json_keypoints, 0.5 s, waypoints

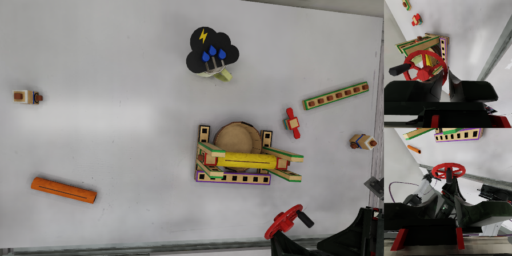R 203 -159 263, -3 63 -78, -23 -76 -61, 47. L 162 -111 153, 56 -17 -81, -82 6 -57, 11. Camera 449 208 702, -5 -17 -98, 4 -99 16
{"right": {"points": [206.6, -234.4, 356.6, 211.0, -133.6, 283.6, 195.4, -184.3, 243.1]}, "left": {"points": [95.6, -90.8, 250.9, 149.6, -110.1, 144.3, 175.1, -112.0, 162.1]}}

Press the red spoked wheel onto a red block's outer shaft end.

{"right": {"points": [210.7, -233.9, 354.5, 216.4, -134.3, 279.8, 201.4, -185.8, 240.0]}, "left": {"points": [92.7, -90.1, 258.9, 153.1, -111.3, 156.9, 169.3, -112.3, 168.6]}}
